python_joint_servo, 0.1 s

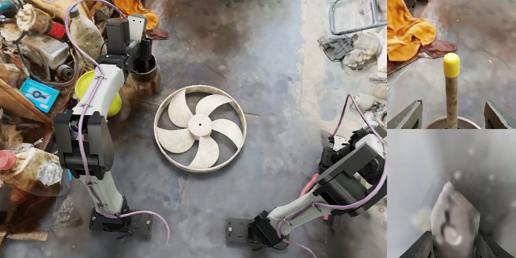R joints -47 114 72 -48 0 -34, 238 -475 14, 0 1 -100, -23 -97 -1, 32. L joints 0 111 90 -12 8 6, 567 203 219, 83 -13 -54, -16 -99 0, 49. Camera -20 -4 898, 38 2 -92, 7 -100 1
right.servo_j([-0.825, 1.991, 1.262, -0.846, -0.002, -0.588])
right.gripper.move(0.032)
left.servo_j([0.005, 1.937, 1.572, -0.211, 0.141, 0.099])
left.gripper.move(0.049)

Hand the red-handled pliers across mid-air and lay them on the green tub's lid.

right.servo_j([-0.780, 1.834, 1.259, -1.003, -0.005, -0.541])
right.gripper.move(0.000)
left.servo_j([0.013, 1.798, 1.485, -0.309, 0.156, 0.112])
left.gripper.move(0.050)
